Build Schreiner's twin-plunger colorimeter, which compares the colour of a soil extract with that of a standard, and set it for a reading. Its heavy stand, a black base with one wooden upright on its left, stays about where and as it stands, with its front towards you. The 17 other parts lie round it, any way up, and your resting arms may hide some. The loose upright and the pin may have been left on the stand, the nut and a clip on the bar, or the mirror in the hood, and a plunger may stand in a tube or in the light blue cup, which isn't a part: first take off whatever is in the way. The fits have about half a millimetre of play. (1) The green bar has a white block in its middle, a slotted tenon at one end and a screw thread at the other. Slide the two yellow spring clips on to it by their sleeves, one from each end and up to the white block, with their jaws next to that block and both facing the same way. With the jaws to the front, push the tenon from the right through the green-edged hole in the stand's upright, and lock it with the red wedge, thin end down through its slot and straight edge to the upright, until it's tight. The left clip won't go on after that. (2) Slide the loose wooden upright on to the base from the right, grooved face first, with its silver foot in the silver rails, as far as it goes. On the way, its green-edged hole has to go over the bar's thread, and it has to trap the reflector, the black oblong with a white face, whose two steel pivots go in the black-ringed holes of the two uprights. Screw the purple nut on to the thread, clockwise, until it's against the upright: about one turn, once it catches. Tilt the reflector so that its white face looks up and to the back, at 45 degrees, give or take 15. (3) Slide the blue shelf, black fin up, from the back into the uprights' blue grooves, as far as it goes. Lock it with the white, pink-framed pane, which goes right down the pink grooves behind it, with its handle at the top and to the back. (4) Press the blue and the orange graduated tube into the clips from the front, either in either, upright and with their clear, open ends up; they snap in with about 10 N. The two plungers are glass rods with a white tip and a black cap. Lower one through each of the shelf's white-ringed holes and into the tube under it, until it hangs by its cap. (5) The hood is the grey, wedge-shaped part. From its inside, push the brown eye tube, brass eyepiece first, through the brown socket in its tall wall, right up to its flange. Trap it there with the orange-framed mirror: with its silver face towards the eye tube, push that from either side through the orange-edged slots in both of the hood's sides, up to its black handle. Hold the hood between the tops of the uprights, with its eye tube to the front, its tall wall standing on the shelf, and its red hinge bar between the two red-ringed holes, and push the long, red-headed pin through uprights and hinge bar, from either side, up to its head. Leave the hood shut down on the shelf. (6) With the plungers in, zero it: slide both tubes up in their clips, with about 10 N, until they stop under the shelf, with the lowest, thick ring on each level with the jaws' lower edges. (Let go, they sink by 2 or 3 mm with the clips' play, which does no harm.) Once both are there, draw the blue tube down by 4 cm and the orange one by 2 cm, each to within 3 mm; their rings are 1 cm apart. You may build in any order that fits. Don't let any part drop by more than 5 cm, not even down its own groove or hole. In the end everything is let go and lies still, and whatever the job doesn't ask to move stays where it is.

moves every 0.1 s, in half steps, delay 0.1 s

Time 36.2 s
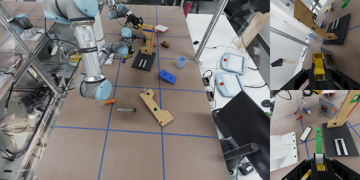C555 R487714509499592538592516463027 L528705599576547455442580486033

R529444695514558525490 L626420547572542453490
R529442695515558526490 L615424541568540454490
R528442693515556526490 L582434528559536460490
R530442692515554526490 L553444516553532464490
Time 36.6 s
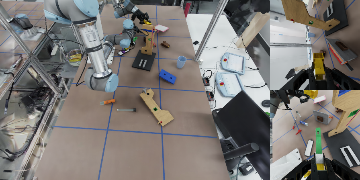C555 R490707532500590544578528443027 L543696605577545456460589521033

R529444689515552526490 L510460498541524473490
R528446682514550525490 L476470482531518479490
R527448678514546525490 L458482476519512488490
R526448677514542525490 L449490473512508493490
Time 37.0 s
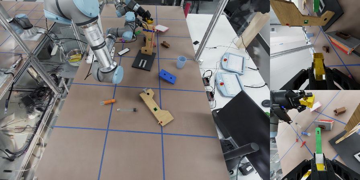C555 R494701555501587549560539430027 L546691605578544455475587541033

R524452660511536522490 L460496479507504495490
R520456645510532520490 L473498487
R515464616508524514490 L486498492
R512472592506518510490 L494500496
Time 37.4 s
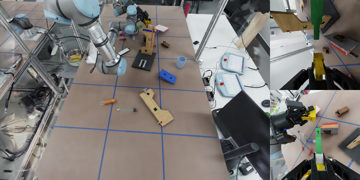C555 R497695574501585553544547424027 L541690603578544455478586545033

R507480562505510507490
R502488538501506504490
R500492522
R499496513
